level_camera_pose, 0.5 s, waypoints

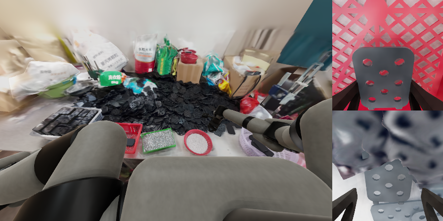R 382 654 434, 1 100 -1, 66 0 75, 74. L -417 655 316, -1 100 0, -6 -1 -100, 54. Base. Camera 677, 0 72 70, 100 0 0
R596664358501600499566500575074 L396664329499600500494499400054 B500500500

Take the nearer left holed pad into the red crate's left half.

R595664358501600499566500575073 L396664330500600500494500400043
